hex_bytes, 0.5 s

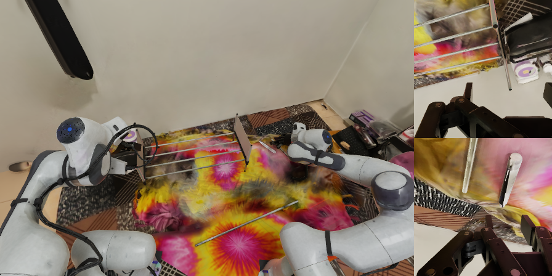R 410 974 773, -41 75 53, -74 7 -67, 40. L -322 674 495, 3 88 48, -100 -1 7, 88. Camera 1064, 0 77 63, 100 0 0

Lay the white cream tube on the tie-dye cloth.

7AE7FA6B37F77FC7FB8D3800800800800800800016
